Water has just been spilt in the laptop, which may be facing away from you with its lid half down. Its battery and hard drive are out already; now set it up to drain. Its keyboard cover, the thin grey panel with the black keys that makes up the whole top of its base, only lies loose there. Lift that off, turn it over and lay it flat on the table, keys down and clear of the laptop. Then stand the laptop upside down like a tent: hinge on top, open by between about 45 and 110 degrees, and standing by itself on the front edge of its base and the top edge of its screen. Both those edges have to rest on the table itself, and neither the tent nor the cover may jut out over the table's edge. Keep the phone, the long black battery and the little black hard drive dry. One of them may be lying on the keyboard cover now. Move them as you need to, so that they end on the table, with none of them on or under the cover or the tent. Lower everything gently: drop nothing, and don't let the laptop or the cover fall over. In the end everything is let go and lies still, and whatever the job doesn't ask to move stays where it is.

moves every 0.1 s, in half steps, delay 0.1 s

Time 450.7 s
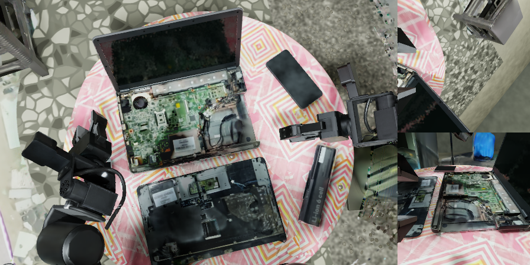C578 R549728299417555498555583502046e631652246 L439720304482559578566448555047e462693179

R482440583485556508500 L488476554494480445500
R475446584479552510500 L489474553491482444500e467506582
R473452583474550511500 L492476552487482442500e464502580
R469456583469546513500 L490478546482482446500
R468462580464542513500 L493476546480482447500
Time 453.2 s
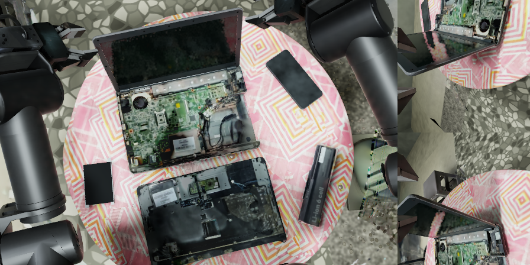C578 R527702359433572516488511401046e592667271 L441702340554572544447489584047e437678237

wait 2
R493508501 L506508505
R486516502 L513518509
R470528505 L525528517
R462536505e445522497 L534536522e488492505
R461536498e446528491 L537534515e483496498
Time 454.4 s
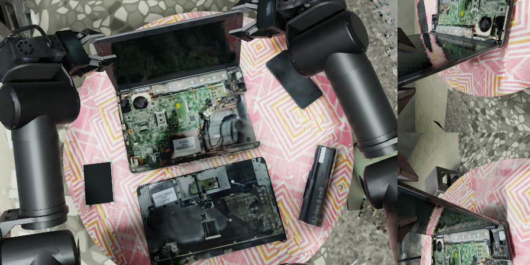C578 R520710355430570516492514401046e585674266 L450710340556569545450485585047e436680233

R507510454507486504500e515528458 L513514453507514504500
R507510463505490503500e504524466 L515514463504512502500
R499506479503496504500 L513510480502508501500
R498504490 L507508490e487498491
R497502496 L505506496e488496494
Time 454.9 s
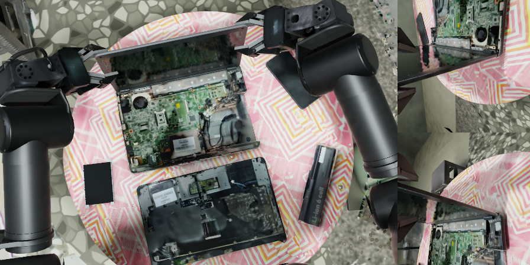C578 R522711348427567515499520402046e589679258 L451711332559567544457479588047e430683224

R497502496 L505504496
R496500498 L506504496
R496500498 L506504496
L506504496
L505504498
L504504497
hold
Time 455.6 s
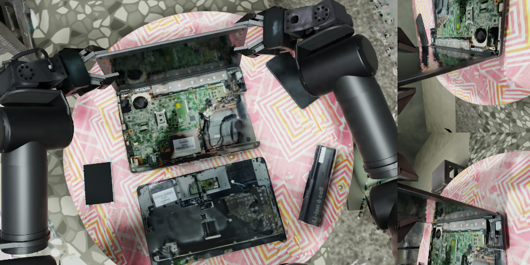C578 R522711347427567515499520402046e589679258 L452711332559568544458480588047e428682223

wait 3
R504504484504494502500 L503504486504504500500
R506510470508490502500 L506510470509510500500
R519522454513484502500 L510520449513516502500
R522528439517480502500 L509528435515520505500
R527540433520480501500 L509542429518520509500
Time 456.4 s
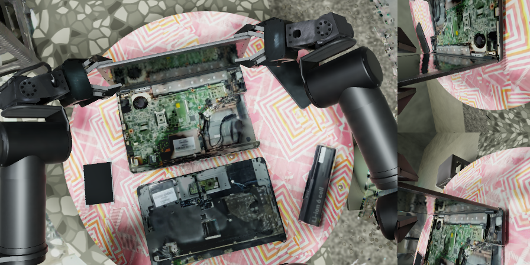C578 R522713340425565512508528404046e593681252 L454713325563565544466472590047e427684216

R523546433522480500500e526520432 L509548430521520508500
R521554441530488502500e518522426 L508554437529514510500
R516556450537494507500 L503558445535508511500
R514558469526496506500 L501556467526504506500
R513556493516498504500 L494554490518500505500
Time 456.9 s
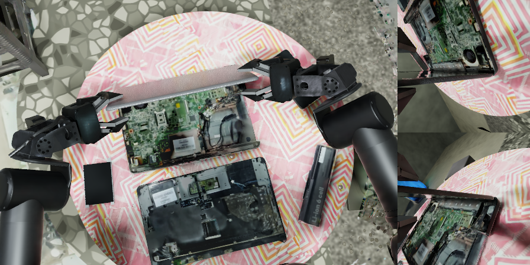C578 R525724326421558519519553417046e599685238 L457725311564558551481448583047e424686199

R501546525507500504500 L489544526510500503500
R493542544 L490542542500502500500
R487534556497500501500 L489534557
R487534556 L484528562501498498500
R489538548 L485530555
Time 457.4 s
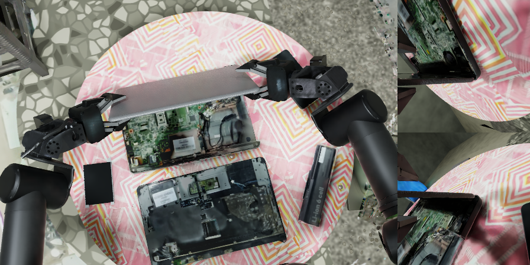C578 R525736333419555520518556419046e595684245 L456737316565556552483444581047e425686206

R493540541499500502500 L486532549501500498500
R496534529 L488526537
R498524526 L488516532
R499512515 L492504521
R499504506 L495494513
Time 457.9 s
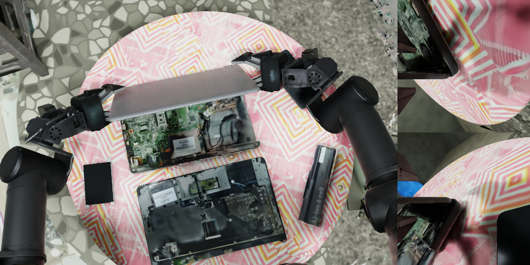C578 R523744340419555520518556419046e587680257 L454745324566556551483445582047e427683220

L495490511
L495492509
L495492509
L497490510
L496492507
L497494505
L498498504
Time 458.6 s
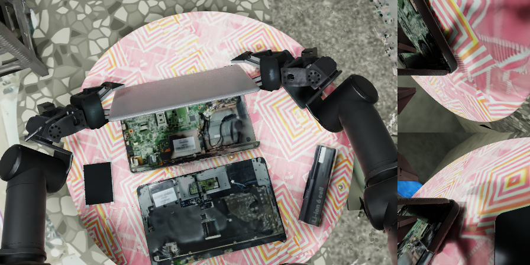C578 R523744341419555520518556419046e587679259 L453744325565555552482445581047e427683221

hold
hold
hold
hold
R500500500504498502460 L500500500504500500460
R501500498505498503460 L500500500507500499460
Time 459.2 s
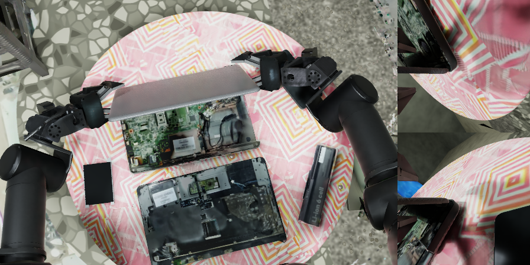C578 R523744341418554520518556419041e587679258 L453744325565555553482444581041e427683221

R504502497504500502465 L499502497504500500464
R503500499504500500484 L499502497502500501483
R502488501504500500491 L498490499504500502490
R503480499504500502491 L499482497505500503490
R502450496515500505491 L500452496516500504490
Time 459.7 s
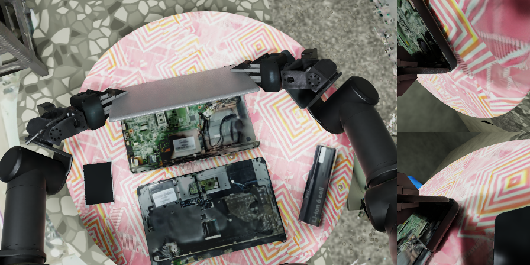C578 R523744340419554521518558421010e588680257 L453744325565554554482441579010e427683219

R501424498527500509491 L500426496527500505490
R501410494537500510491 L502414492538502506490
R504414488541500512491 L503416486541502507490
R505422487541500512491 L504424484541502507490
R506430488541500512491 L506430483541500507490
